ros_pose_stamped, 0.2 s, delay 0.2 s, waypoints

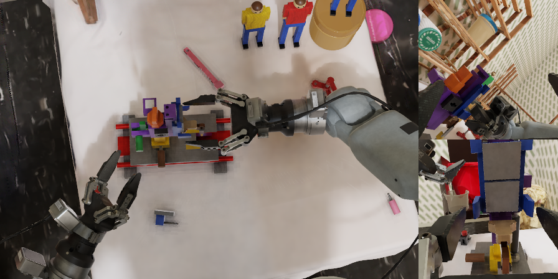R 432 -12 169, 20 98 1, 98 -20 0, 74. L 370 100 254, 65 -70 29, -61 -27 74, 99. Camera 107 33 1359, 23 -6 -97, -25 -97 0
right_pose: {position: {x: 0.4319, y: -0.0119, z: 0.1691}, orientation: {x: -0.543, y: -0.447, z: -0.550, w: 0.449}}
right_gripper: {position: 0.0737}
left_pose: {position: {x: 0.3704, y: 0.1004, z: 0.2540}, orientation: {x: 0.596, y: 0.021, z: 0.527, w: 0.605}}
left_gripper: {position: 0.0995}

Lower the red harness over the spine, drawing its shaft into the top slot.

right_pose: {position: {x: 0.4326, y: -0.0113, z: 0.1728}, orientation: {x: -0.542, y: -0.447, z: -0.552, w: 0.449}}
right_gripper: {position: 0.0740}
left_pose: {position: {x: 0.3708, y: 0.1007, z: 0.2539}, orientation: {x: 0.597, y: 0.021, z: 0.526, w: 0.605}}
left_gripper: {position: 0.0993}
